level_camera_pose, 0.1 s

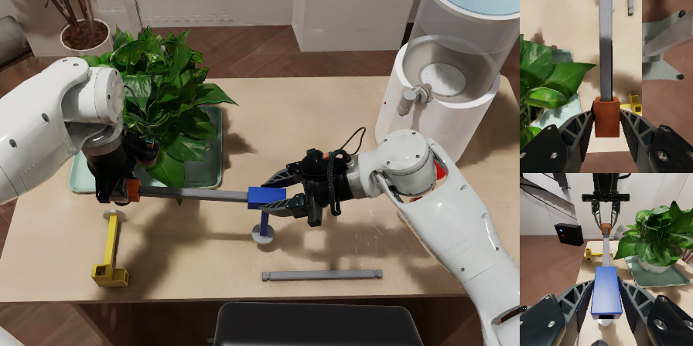R 18 780 471, -89 46 3, 3 1 100, 34. L -241 767 483, 2 100 1, -6 1 -100, 34. Camera 965, 0 83 56, 100 0 0
R504695368411546503503501600034 L440692371502600501494501400034

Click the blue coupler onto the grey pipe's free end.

R503695368411545503504500600000 L440692371502600501494501400000
